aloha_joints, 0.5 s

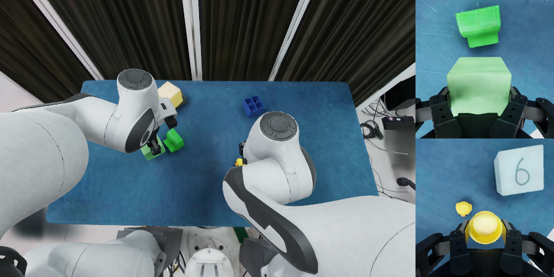R joints 15 -16 15 -165 7 148 32, 305 -85 120, -1 -1 -100, -81 -59 1, 43. L joints 4 -11 -6 -159 10 142 -2, 353 259 117, -10 14 -99, -80 -60 0, 65. Camera 121 26 826, 36 5 -93, 12 -99 -1
[0.075, -0.200, -0.109, -2.783, 0.181, 2.476, -0.039, 0.77, 0.262, -0.283, 0.270, -2.872, 0.130, 2.584, 0.564, 0.51]

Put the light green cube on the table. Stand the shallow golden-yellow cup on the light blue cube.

[0.002, -0.320, -0.181, -2.977, 0.037, 2.522, -0.280, 0.30, 0.167, -0.455, 0.126, -2.971, 0.099, 2.516, 0.343, 0.04]
